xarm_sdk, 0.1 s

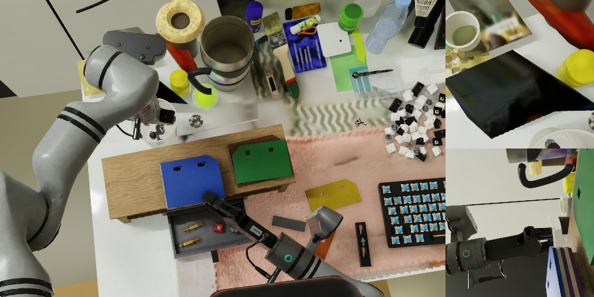R 275 37 114, 68 74 5, 1 6 -100, 29. L 448 125 90, 14 -3 -99, -24 -97 -1, 25. Camera 126 36 989, 27 -4 -96, -14 -99 0
right.set_servo_cartesian([274.9, 37.0, 113.7, -87.0, 2.0, -42.4])
right.set_gripper_position(378)
left.set_servo_cartesian([448.3, 125.2, 90.2, -179.6, -8.3, -13.9])
left.set_gripper_position(333)

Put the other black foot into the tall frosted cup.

right.set_servo_cartesian([269.9, 32.8, 112.4, -87.2, 2.1, -42.4])
right.set_gripper_position(385)
left.set_gripper_position(356)
